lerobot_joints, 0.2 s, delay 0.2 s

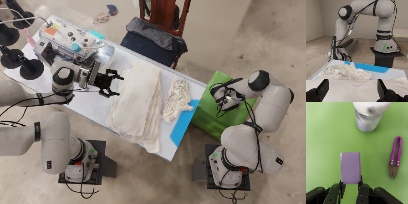R joints -30 84 16 -106 30 207 -42, 465 -547 -312, 23 -7 -97, -31 -95 0, 26. L joints -83 -64 99 -159 -11 141 114, 326 176 207, -17 -95 -25, -99 17 0, 89. Camera -152 -2 1289, 35 1 -94, 4 -100 0
{"right_j1.pos": -29.8, "right_j2.pos": 83.8, "right_j3.pos": 16.2, "right_j4.pos": -106.3, "right_j5.pos": 30.5, "right_j6.pos": 206.8, "right_j7.pos": -42.0, "right_grip.pos": 29, "left_j1.pos": -83.4, "left_j2.pos": -64.3, "left_j3.pos": 99.3, "left_j4.pos": -158.8, "left_j5.pos": -11.2, "left_j6.pos": 141.0, "left_j7.pos": 114.1, "left_grip.pos": 100}

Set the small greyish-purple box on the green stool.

{"right_j1.pos": -28.5, "right_j2.pos": 87.8, "right_j3.pos": 14.9, "right_j4.pos": -101.7, "right_j5.pos": 26.1, "right_j6.pos": 206.6, "right_j7.pos": -38.4, "right_grip.pos": 0, "left_j1.pos": -83.4, "left_j2.pos": -64.3, "left_j3.pos": 99.3, "left_j4.pos": -158.8, "left_j5.pos": -11.2, "left_j6.pos": 141.0, "left_j7.pos": 114.1, "left_grip.pos": 100}
